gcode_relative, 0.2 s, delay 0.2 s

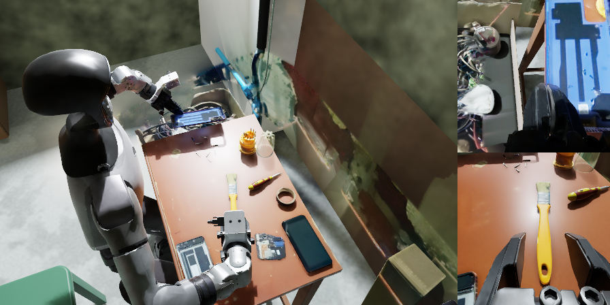R 241 -114 59, 28 86 -44, 96 -29 3, 38. L 223 301 50, 64 -29 -71, -13 -96 26, 1. Camera 71 -520 913, 22 57 -79, 93 -36 0

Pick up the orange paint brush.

T1 G91 G1 X0.0 Y0.4 Z0.2 A0.0 B-0.2 C-0.1 S38.3
T2 G91 G1 X1.1 Y4.2 Z-32.0 A1.1 B-0.1 C0.5 S0.0
